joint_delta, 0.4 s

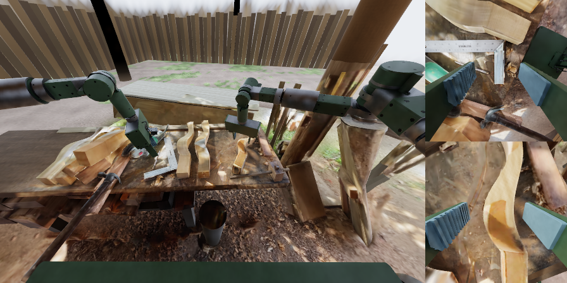R joints 9 87 -10 -62 80 84 86, 709 -155 89, 34 -17 -92, -45 -90 0, 74. L joints -25 54 9 -105 -110 79 1, 557 250 156, 8 -18 -98, -93 -37 0, 63. Torso joints 554. Base. Head 0 40. Camera 138 1 544, 77 0 -64, 0 -100 0

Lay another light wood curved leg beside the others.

R468504486509481473505492 L500500500500500500500501 B500500500 E500500
